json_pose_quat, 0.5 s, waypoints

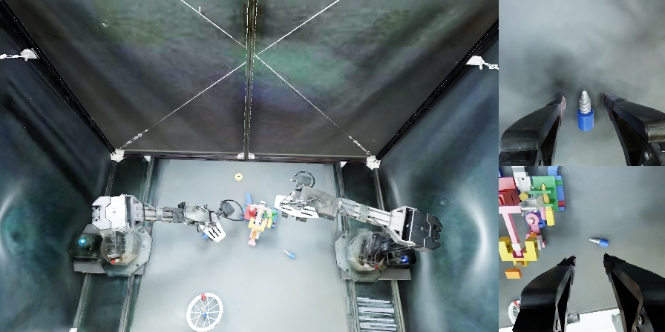R 96 -170 213, 0 0 -100, -24 -97 0, 27. L 82 142 15, 1 0 -100, -73 -68 -1, 41. Camera -202 5 1269, 43 -2 -90, 2 -100 3
{"right": {"position": [0.096, -0.170, 0.213], "rotation": [0.001, -0.993, 0.121, -0.002], "gripper": 0.027}, "left": {"position": [0.082, 0.142, 0.015], "rotation": [0.001, -0.917, 0.399, -0.006], "gripper": 0.041}}

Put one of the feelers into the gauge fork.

{"right": {"gripper": 0.028}, "left": {"position": [0.081, 0.144, 0.014], "rotation": [0.003, -0.918, 0.397, -0.004], "gripper": 0.037}}
